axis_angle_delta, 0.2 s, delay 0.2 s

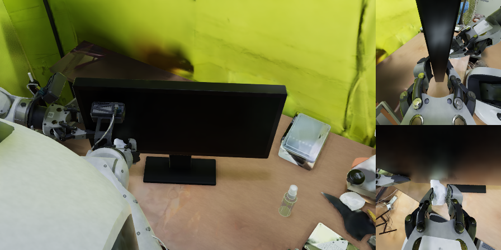R 410 96 156, 72 24 -65, 31 -95 -1, 32. L 430 177 183, 28 -94 -20, -96 -28 -1, 31. Camera -44 -228 863, 62 22 -76, 33 -94 0

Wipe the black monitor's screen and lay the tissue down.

right position: 2.1 -6.4 -0.3; rotation: -0.45 -0.28 -0.85 1.5; gripper: 2.5
left position: 0.0 0.0 0.0; rotation: -0.30 0.73 -0.61 0.1; gripper: 2.5
